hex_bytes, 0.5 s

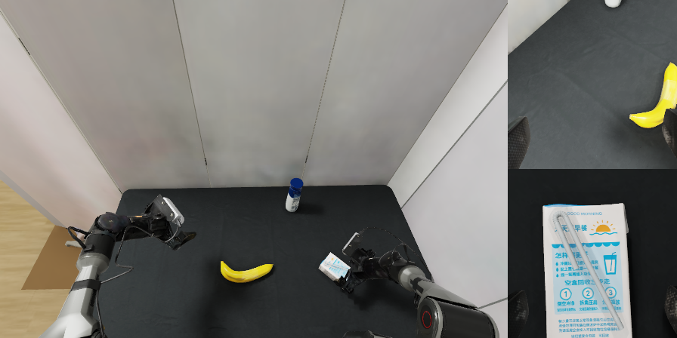R 318 896 306, -27 93 26, 69 0 72, 99. L -206 694 374, 56 69 45, 65 -3 -76, 100. Camera 948, 1 76 64, 100 -1 0

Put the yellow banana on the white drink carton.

A3A7A871F8F67B06110027F68058007F580580C000
